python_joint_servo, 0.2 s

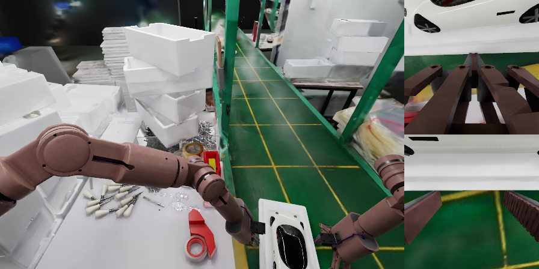R joints -27 31 2 -122 70 60 0, 283 -346 34, 3 18 -98, 98 -22 -1, 81. L joints -19 118 51 -51 17 -28 -132, 329 -164 56, 9 -43 -90, -96 21 -19, 0. Torso joints 85. Base. Camera 58 -2 675, 79 0 -61, 0 -100 0
right.servo_j([-0.468, 0.533, 0.041, -2.126, 1.219, 1.056, -0.006])
right.gripper.move(0.081)
left.servo_j([-0.329, 2.056, 0.896, -0.891, 0.291, -0.495, -2.312])
left.gripper.move(0.000)
torso.move(0.085)
base.move(0.000, 0.000, 0.000)

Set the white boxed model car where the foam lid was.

right.servo_j([-0.445, 0.565, 0.057, -2.154, 1.222, 1.097, 0.064])
left.servo_j([-0.366, 2.008, 0.867, -0.989, 0.318, -0.454, -2.311])
